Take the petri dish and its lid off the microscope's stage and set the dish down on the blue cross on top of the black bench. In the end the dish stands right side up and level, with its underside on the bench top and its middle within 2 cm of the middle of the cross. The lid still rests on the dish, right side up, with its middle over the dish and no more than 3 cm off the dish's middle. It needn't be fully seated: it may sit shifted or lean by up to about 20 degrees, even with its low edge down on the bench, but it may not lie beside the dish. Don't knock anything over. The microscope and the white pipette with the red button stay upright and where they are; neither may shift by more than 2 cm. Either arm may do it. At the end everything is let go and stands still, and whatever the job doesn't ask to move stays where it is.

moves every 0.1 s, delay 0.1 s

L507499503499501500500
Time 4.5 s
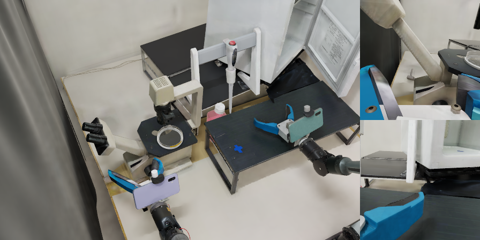C550 R586755474456506589589496545127 L460758414459507591591494541128

L514497506499502500500
L527494512497504500494
L535488515497505501494
L530484513499504501500
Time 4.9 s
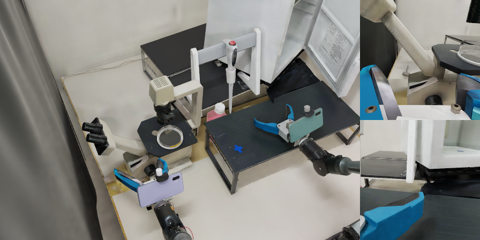C550 R586755474456506589589496545127 L467761417463512592593495537122

L531481514500504501495
L534481515499504501495
L537481516498505501500
L535481515498505501495
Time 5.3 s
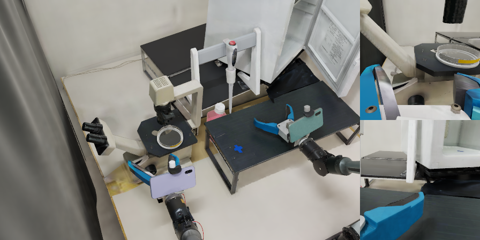C550 R586755474456506589589496545127 L480758423469516594595498532117

L531483513499505501495
L526484511500504501500
L522485509500503501500
L518485507
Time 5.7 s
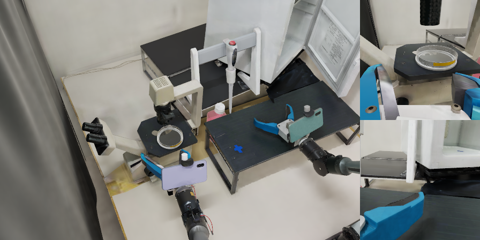C550 R586755474456506589589496545127 L487756426473518595596500528114

L515485506501502500500
L512486505
L511486505
L511486505502502500500
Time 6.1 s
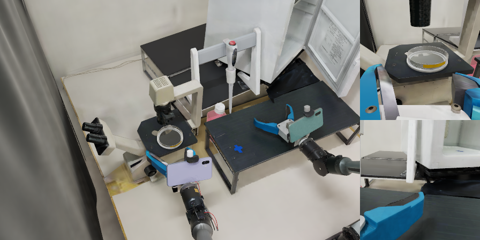C550 R586755474456506589589496545127 L491755427474519595597501526114

L511487504
L511488504501502500500
L509488503
L505488503
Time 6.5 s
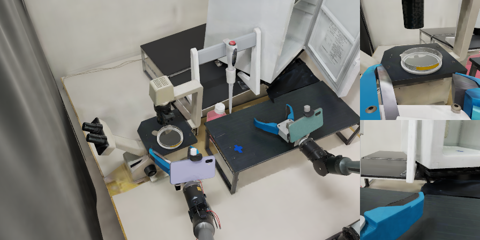C550 R586755474456506589589496545127 L493755428476520595597501525114

L504489502
L503489501
L503489501
L503489501
L503489501
L503489501
L503489501
L502490501
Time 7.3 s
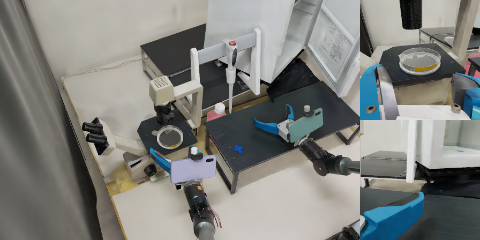C550 R586755474456506589589496545127 L494754429476519595597501524114

L502493501
L501496500
hold
hold
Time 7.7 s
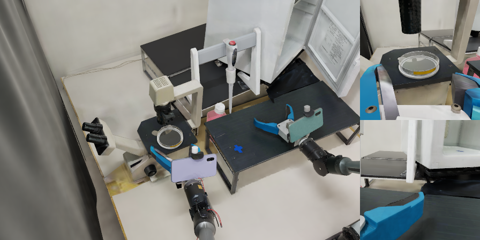C550 R586755474456506589589496545127 L494752429476518595597501524114

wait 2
L499499507
L497500514
L493501526
L490508533
L489512537
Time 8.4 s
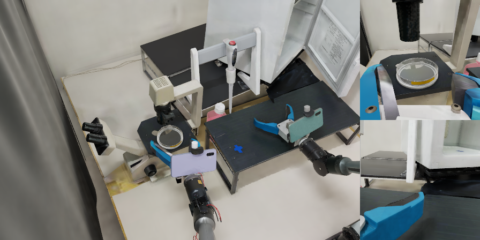C550 R586755474456506589589496545127 L493750436476516596597500524114

L489513537
L492518528
L494523517
L496525508
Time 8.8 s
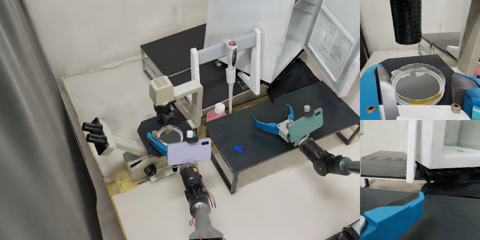C550 R586755474456506589589496545127 L491754445476518595597500524114

L496521504
L496514502500499501495
L496512500499499501495
L497513500499500501490
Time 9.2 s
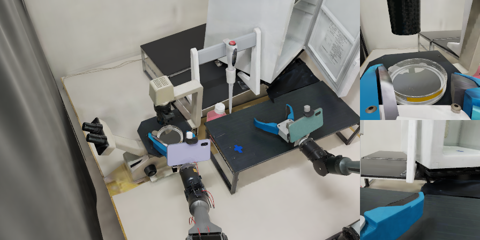C550 R586755474456506589589496545127 L490756446476517596597500524109

L497513500498500500490
L498513499498500500490
L497514499498500500490
L497513499498500500490
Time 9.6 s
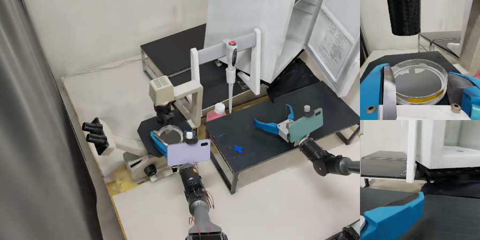C550 R586755474456506589589496545127 L490755446476516596597500524094

L498514499498500500490
L498514499497500500490
L498514499497500500495
L498514499497500500495
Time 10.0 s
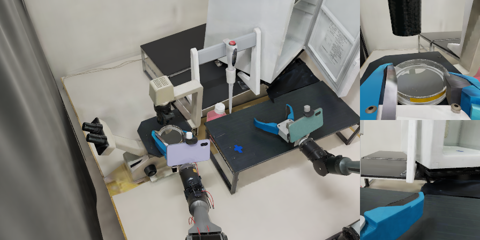C550 R586755474456506589589496545127 L490755446476516596597500524089

L499509499497500500495
L499503498497500500505
L499495496
L500489494
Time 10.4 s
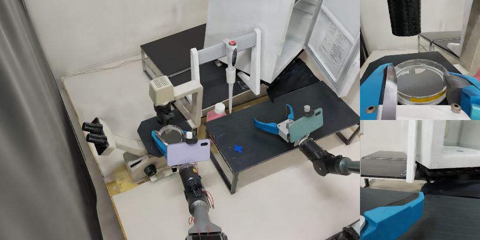C550 R586755474456506589589496545127 L490755446476517596597501524089

L501487489
L501486487
L501486487
L502491490
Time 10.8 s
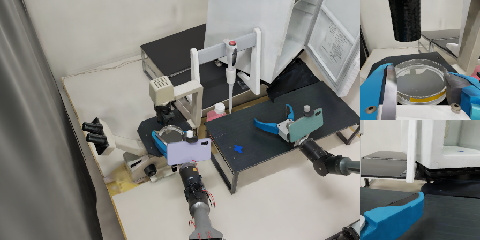C550 R586755474456506589589496545127 L490751443476519595597501524089

L503495491
L503496491
L503496490
L502495490
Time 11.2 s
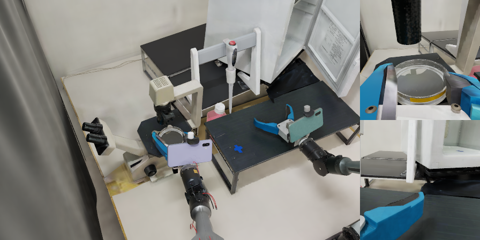C550 R586755474456506589589496545127 L491750440476519595597501524089

L502495490
L502496493
L501497496
L501498498
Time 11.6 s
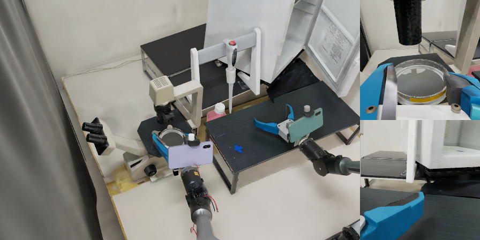C550 R586755474456506589589496545127 L492749438476519595597501524089

L501498498
L501498498
L501498498
L501498498
L501498498
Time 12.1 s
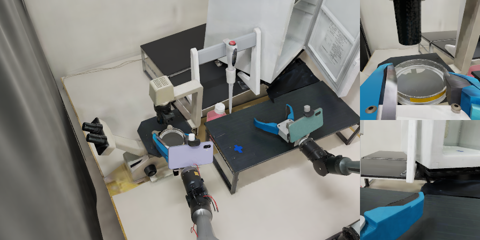C550 R586755474456506589589496545127 L492749438476519595597501524089

L500498499
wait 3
L508499500501502500500
L515499500501505500500
L529499500501509500500
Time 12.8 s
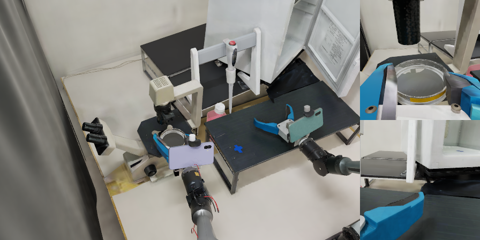C550 R586755474456506589589496545127 L494750438478519596597500523089

L539498501501512501500
L536498501501511501500
L538500501500511501500
L541502501500511500500
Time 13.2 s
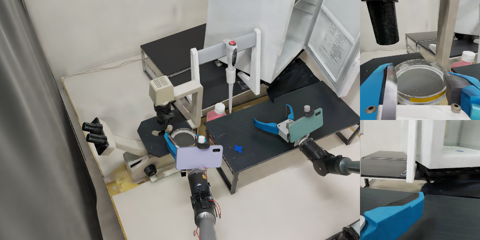C550 R586755474456506589589496545127 L505749438489518598599500511089

L545502501500512500500
L546503501500512500500
L546503501500512500500
L546503500500512500500
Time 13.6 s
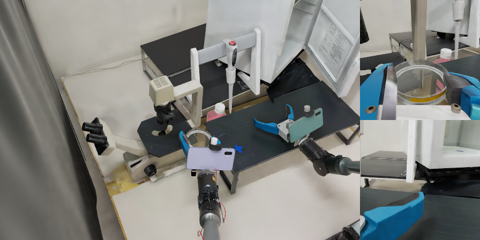C550 R586755474456506589589496545127 L519750438502518598600500498089

L546504500500511500500
L546506501500511501500
L545507501500510501500
L545509503500509500500
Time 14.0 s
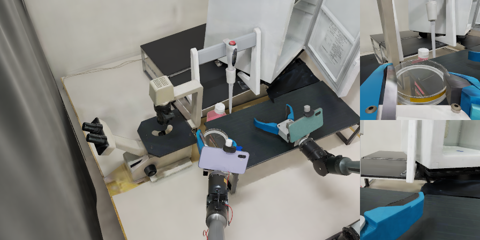C550 R586755474456506589589496545127 L534750437513518597599500486089

L546508503500509500500
L544506504500509500500
L536509505501507500500
L528512505501506500500
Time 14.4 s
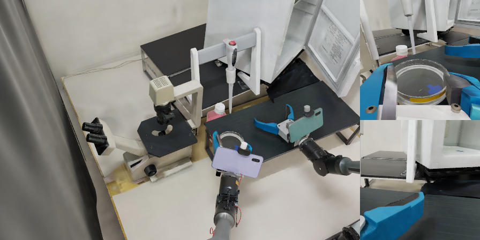C550 R586755474456506589589496545127 L548753437523519595597500477089

L522514504501504500500
L515511503501503500500
L510512503
L505514502
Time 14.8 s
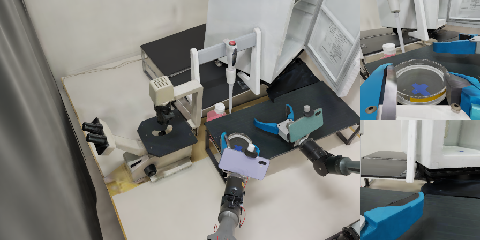C550 R586755474456506589589496545127 L553756438526518595596500473089

L503516502
L502515502
L502513502
L502513501
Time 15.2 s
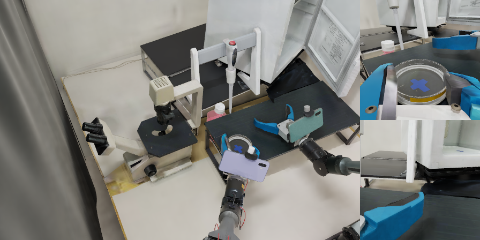C550 R586755474456506589589496545127 L554760438526518595596500474089

L502513501
L503512501
L503510501
L503511500
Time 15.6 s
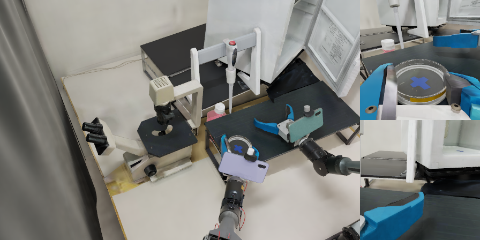C550 R586755474456506589589496545127 L553761438526517595596500474089

L503511500
L503511500
L502511500
L503511500
L503511500
L502511500
L502511500
L503511500
L502511500
L502511500
L502511500
L502511500498501500522
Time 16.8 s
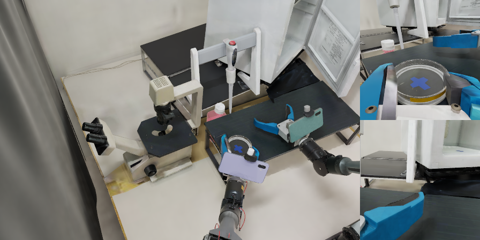C550 R586755474456506589589496545127 L554761438526517595596500474089

L502511500498501500522
L502510500498501500513
L501509500
L500509500
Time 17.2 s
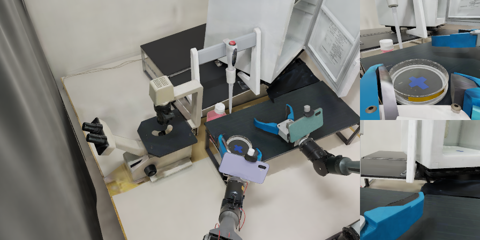C550 R586755474456506589589496545127 L554761438527517595596500473111

L500509500
L499501500
L499494499
L498481496
L497468493
L494458483
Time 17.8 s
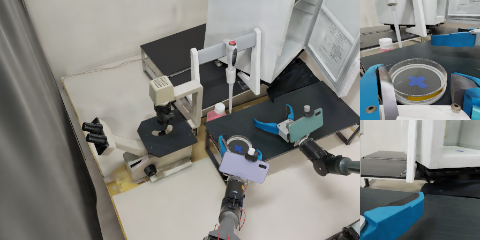C550 R586755474456506589589496545127 L554758437527520594596500472111

L491454475
L490460472
L490469472
L493485482
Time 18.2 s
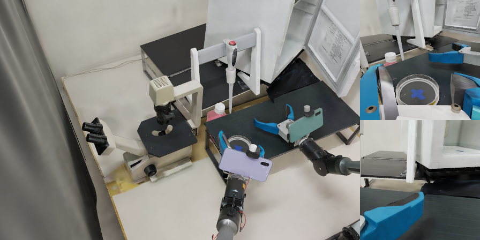C550 R586755474456506589589496545127 L552743429527517595596500472111

L496495491
L498500497
L499501498
hold
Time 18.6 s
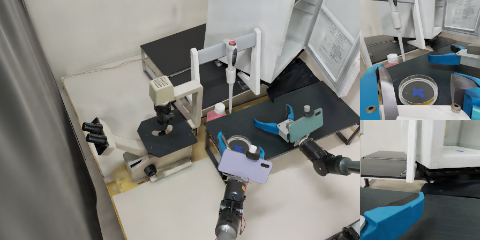C550 R586755474456506589589496545127 L551742427527518594596500472111

hold
hold
hold
hold
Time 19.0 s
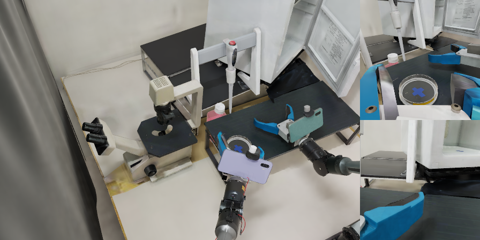C550 R586755474456506589589496545127 L551742427527518595596500472111

hold
hold
hold
hold
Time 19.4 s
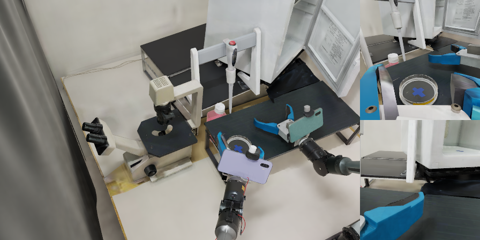C550 R586755474456506589589496545127 L551742427527518595596500472111

hold
hold
hold
hold
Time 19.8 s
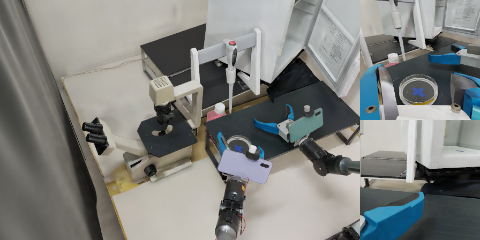C550 R586755474456506589589496545127 L551742427527518595596500472111

hold
hold
hold
hold
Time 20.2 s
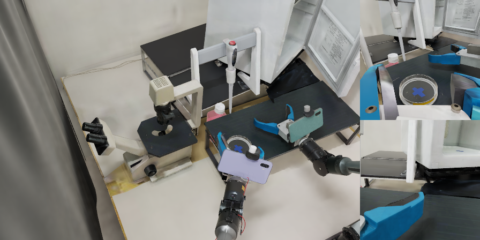C550 R586755474456506589589496545127 L551742427527518595596500472111

hold
hold
hold
hold
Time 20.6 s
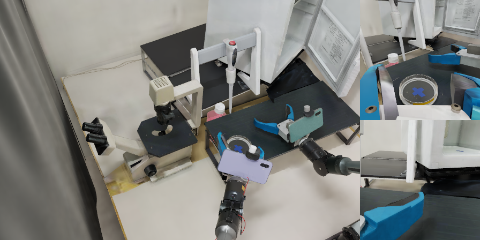C550 R586755474456506589589496545127 L551742427527518595596500472111

done
